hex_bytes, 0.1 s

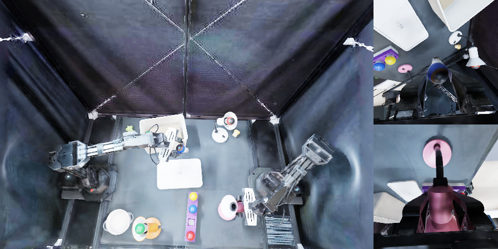R 257 1062 86, -38 92 3, -4 1 -100, 34. L -3 958 338, 52 84 13, 31 -33 89, 39. Camera 1230, 2 90 44, 100 -3 0

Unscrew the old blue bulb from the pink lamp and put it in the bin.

800800800800800800FFF8798587FD8018367FEFFF
